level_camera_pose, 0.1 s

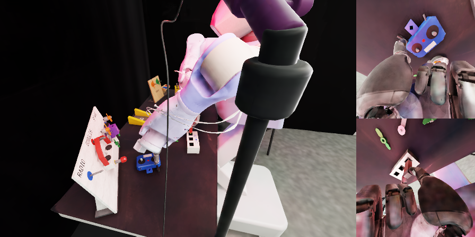R 71 480 681, -17 98 -3, 2 3 100, 17, tips -48 -76 197, -46 -102 197, -28 -75 101, -8 -76 93, 11 -84 84. L -122 540 509, -34 94 -8, -25 -1 97, 90, tips -61 45 196, -62 151 196, -28 79 96, -7 80 91, 13 87 82. Camera 597, 0 55 83, 100 0 0
R518620420483598497502503600017t500500500i500500500m500500500r500500500l500500500 L470635377466594492475499597090t500500500i500500500m500500500r500500500l500500500

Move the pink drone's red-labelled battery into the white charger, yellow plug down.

R518620420483598497502503600010 L470635377466594492475499597093
